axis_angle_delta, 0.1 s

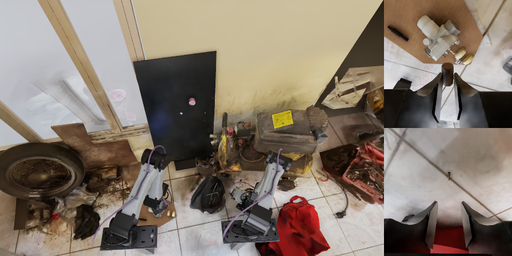R 159 -328 79, 10 15 -98, 79 -61 -1, 39. L 188 167 123, 26 14 -96, 49 -87 1, 18. Camera -148 -25 1443, 54 -1 -84, -5 -100 -2

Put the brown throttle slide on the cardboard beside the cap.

right position: 0.0 0.0 0.0; gripper: 3.8
left position: 0.9 4.3 -0.1; rotation: 0.08 0.04 1.00 12.0; gripper: 0.0
